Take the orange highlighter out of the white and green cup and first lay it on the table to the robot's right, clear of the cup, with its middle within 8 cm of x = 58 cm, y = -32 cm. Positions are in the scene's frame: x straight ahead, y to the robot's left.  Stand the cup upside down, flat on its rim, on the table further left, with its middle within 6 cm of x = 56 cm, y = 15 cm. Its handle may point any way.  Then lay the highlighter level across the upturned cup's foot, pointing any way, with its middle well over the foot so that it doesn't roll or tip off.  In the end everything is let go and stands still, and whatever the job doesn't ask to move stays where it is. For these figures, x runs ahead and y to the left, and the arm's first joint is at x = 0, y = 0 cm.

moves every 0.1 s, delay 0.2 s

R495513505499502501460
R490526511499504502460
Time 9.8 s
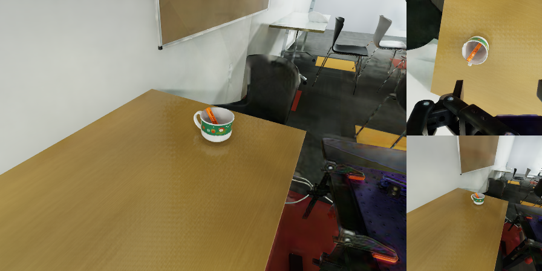C536 R549498380483595527480524405084e668442309

R489528512499505502460
R488534516498506503469
R487537519499508503478
R485540522499509504488
R489532519499507503500
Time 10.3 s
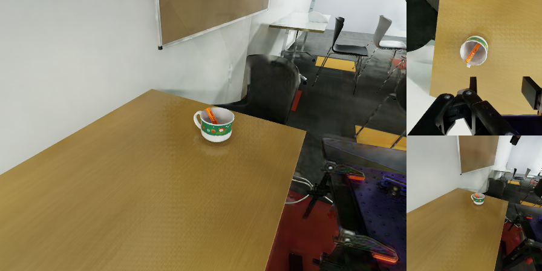C536 R545509383482595526475521405044e663439311

R488533519499508504500
R487534520499509504500
R486538522499510505500
R489531518500508504500
R489533519500508504500
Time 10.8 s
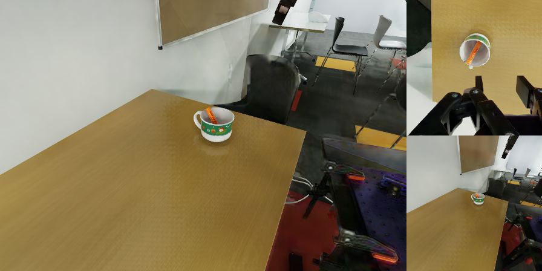C536 R540521388480595525466517407043e655436314

R487535520500509504500
R486539522499510505500
R489532519499509504500
R489534520500509504500
R487535521500510505500
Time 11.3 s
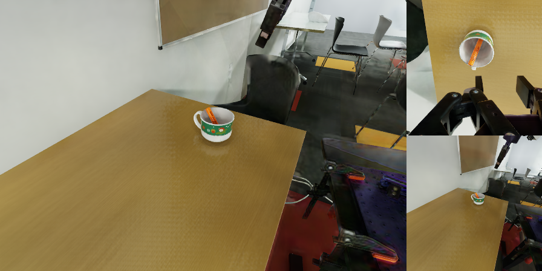C536 R535534393478594525457514411043e645433318

R486539522500510505500
R489532519500508504500
R488534520500508504500
R487535521500509505500
R485538524500510505500
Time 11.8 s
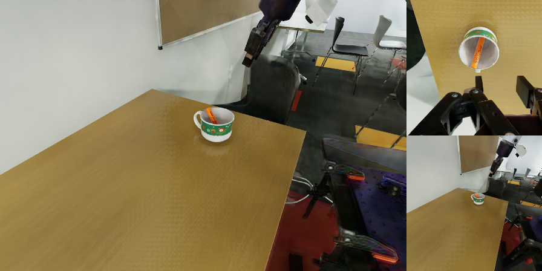C536 R531547398476593526447510416043e632432325

R487531521500508504500
R486533522501508504500
R483534524501509504500
R481538526501509505500
R484531523501507504500
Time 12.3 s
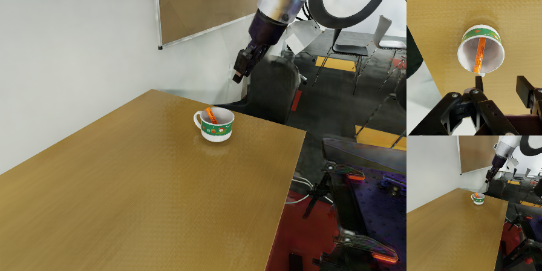C536 R527560403473592528438506421043e618433332

R483534524501507503500
R482535525501508504500
R480539526501508504500
R482532521501506504500
R481531519501505503500
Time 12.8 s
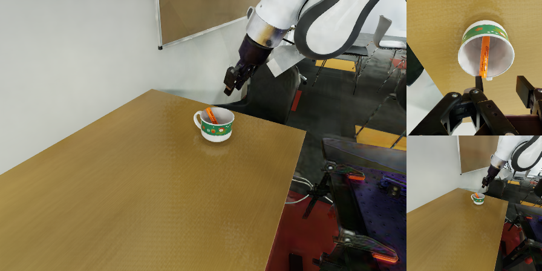C536 R522574410472591530430502428043e603439341

R482528517502505503500
R483525517502505503500
R484522516502504503500
R487516513502503502500
R489513513501503502500
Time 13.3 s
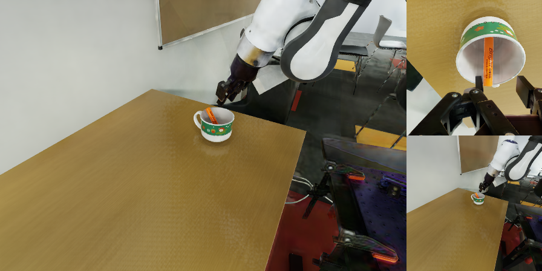C536 R518585414471590532427501432043e592445345

R490510512501502502500
R491508511
R491508510
R492508510501502502500
R492508510501503502500
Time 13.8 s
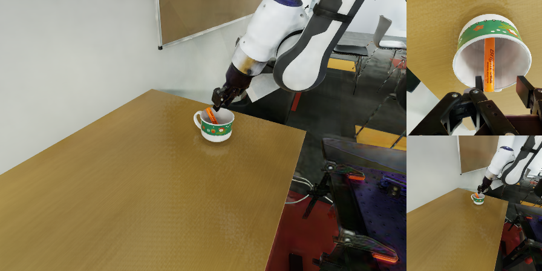C536 R517589415471590533426501432043e587449347

R493507510501503502500
R494505508
R494502507
R495500506
R495498506
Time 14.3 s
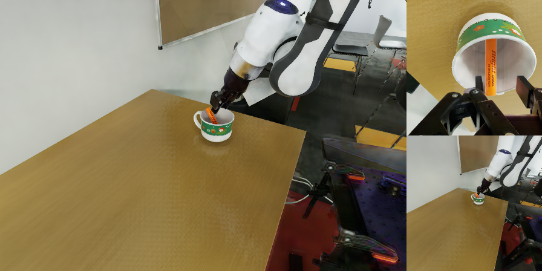C536 R516591417471590533425500433043e584451348

R496498505
R496498505
R497499504
R497500502
hold
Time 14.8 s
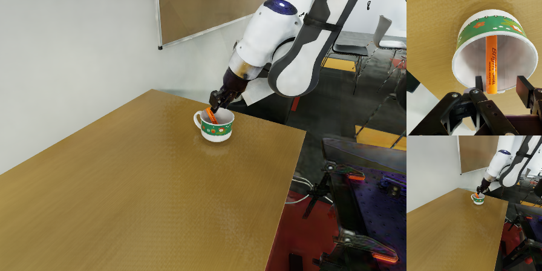C536 R515591418470589534425500434043e583452348

hold
hold
hold
hold
R498510505500497500500
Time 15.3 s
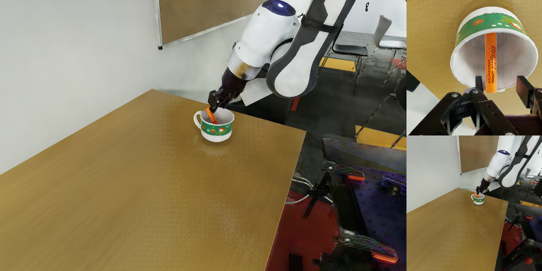C536 R514592418470589535424500434043e582454349

R495519508500495500500
R494522510500494500500
R493525510500493500500
R493523510501494500500
R492519508501494500500
R492516506500495500500
R493512505500495500500
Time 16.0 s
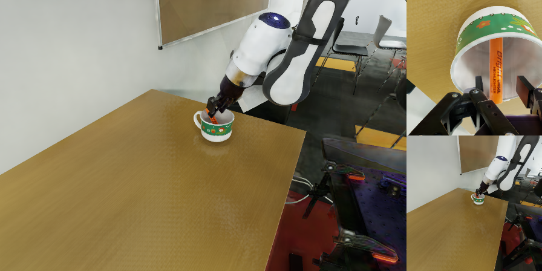C536 R513599421469589534426500433043e579458353

R494509505500496500500
R495508505500496500500
R496509504500496500500
R496509503500496500500
R497507502500496500500
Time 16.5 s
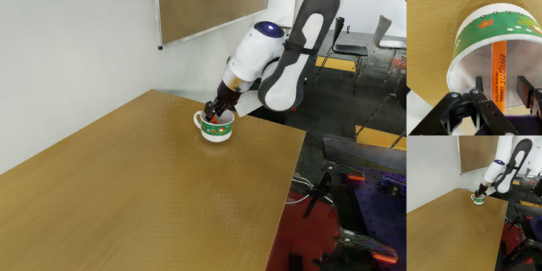C536 R511603423468589534426500433043e576462355

R497504501500496500500
R498502500500496500500
R498500500500496500500
R500500500500497499500
hold
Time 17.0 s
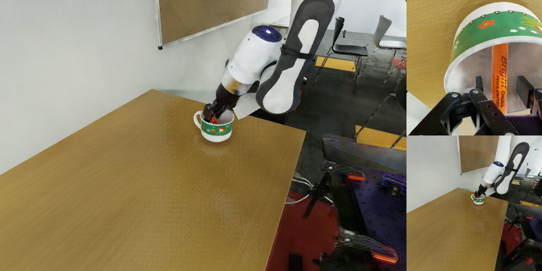C536 R510605424468588534427500431043e575464356

hold
hold
hold
hold
hold
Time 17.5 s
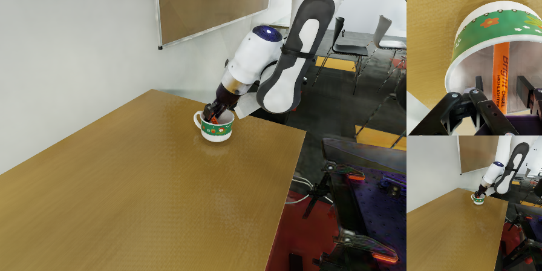C536 R510605424467588533429500430043e576464357

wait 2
R501499500500500500460
R501499500500500500460
R501499500500500500460
R501499500500500500469
R501499500500500500479
R501499500500500500482
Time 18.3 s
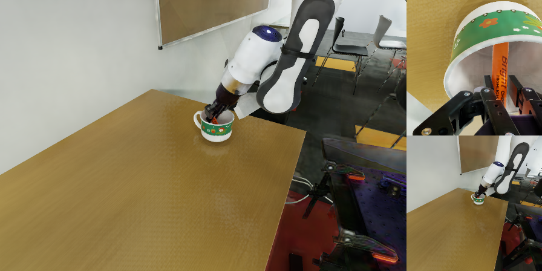C536 R510605424467588533429500430018e576464357

R501499500500500500482
R501499500500500500482
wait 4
R501483500
R501467499
R501446499
R503430496498500499490
R506437498495499495490
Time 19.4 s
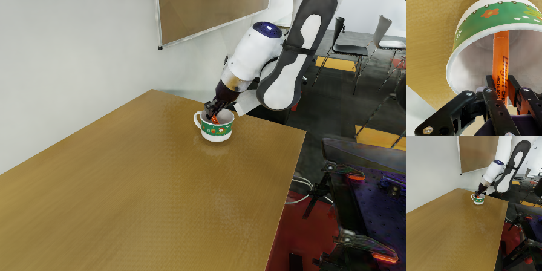C536 R509599425467588534429500430018e580460357

R509446502493497493490
R511452512490494490490
R509468511492495492490
R504488522490494491490
R500508527488494490490
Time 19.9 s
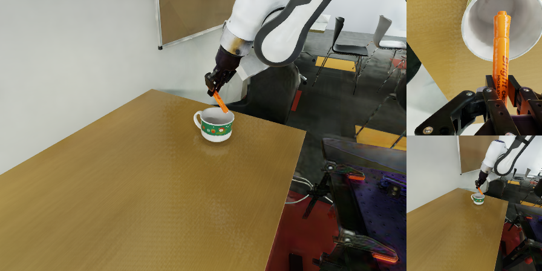C536 R512577429474593527432502427018e597449359

R495517525487494491490
R490527531486494490490
R487535534484493489490
R485534528486494491490
R482540527486494491490
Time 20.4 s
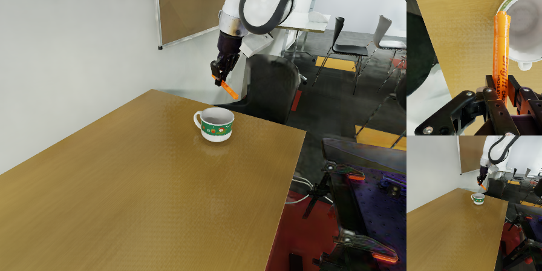C536 R518578439490598514439505421018e601452366

R483545526485494489490
R483541520487495491490
R481547518488495490490
R482553515488494488490
R483551512490494488490
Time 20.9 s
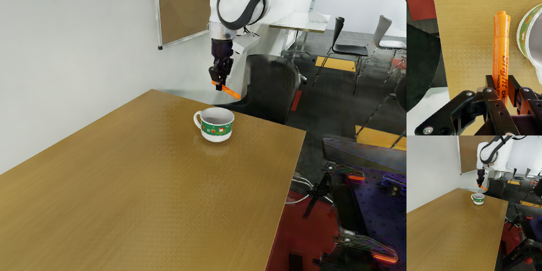C536 R519589448507600498447502415018e594469378

R483556510491494488490
R484557508493494488490
R485555506494494489490
R485545505496496492490
R485540504498497495490
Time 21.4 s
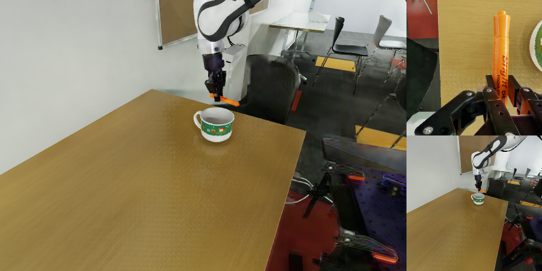C536 R518602450521597488453500412018e586486383

R487535503499498497490
R489531502
R491529500
R491526499
R492522498
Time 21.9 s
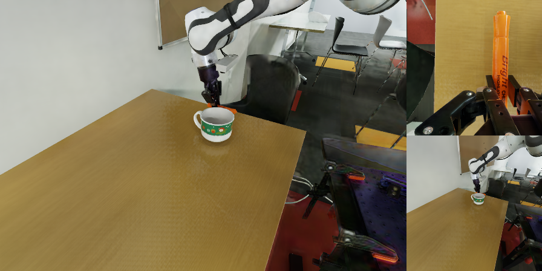C536 R517611452525596487455499411018e581500384

R492521497
R492521496
R492523496
R493523495
R493521496
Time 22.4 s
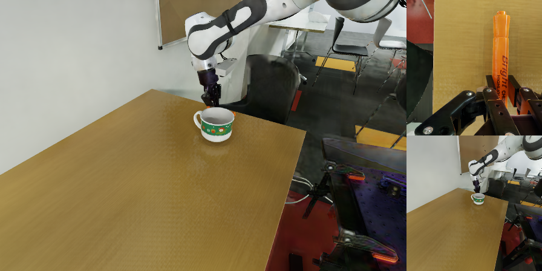C536 R517614452525596486455499411018e580503385

R493518496
R492515496500499499515
R492514496500499499515
R493514496500499499515
R493514495500499499507
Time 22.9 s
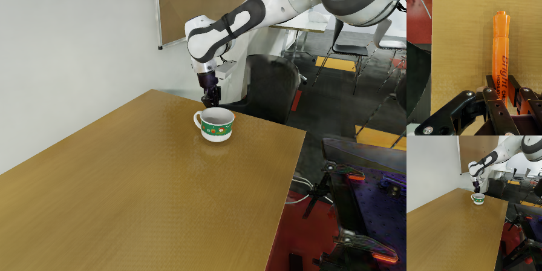C536 R517616452525596486455499411025e579506384

R493513495
R495510496
R496505498
hold
R500497500
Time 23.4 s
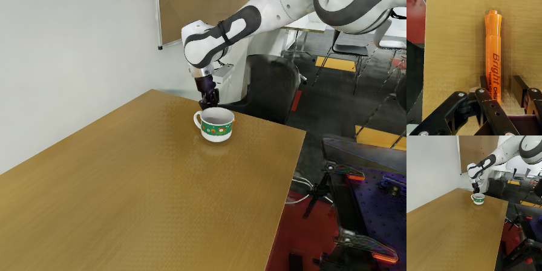C536 R515620451527595488457501410032e578509383

R501497500
R501498499
R501499498
R502499498
R502499499
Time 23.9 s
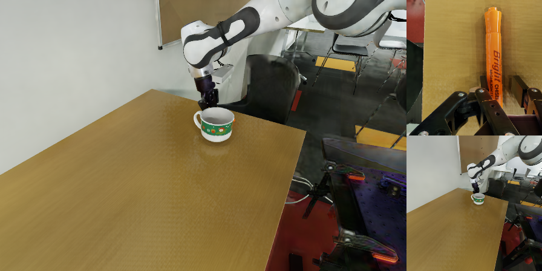C536 R514620452527596487456500410032e577510383

R502499499
R502499499
R502499499
R501499498
R501499498
R500499497
R500499498
R500498498
R500498499
R500498499
hold
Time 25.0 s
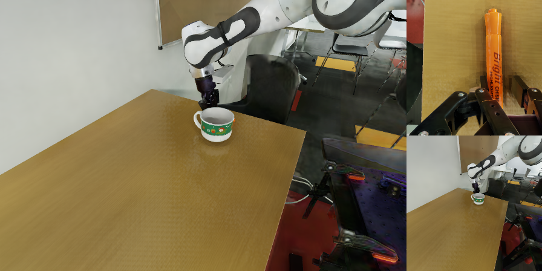C536 R515620451527595486456499410032e578510383

hold
hold
hold
R498501501
R498501501
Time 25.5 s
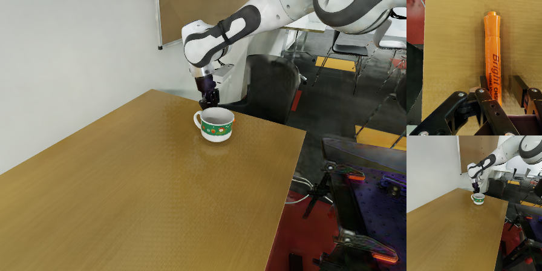C536 R515619451527595486456499410032e578508383

R498501501
R493485501
R489470501
R482450495501502501514
R479436487501504501514
R475432474501505500512
R474434463501507499500
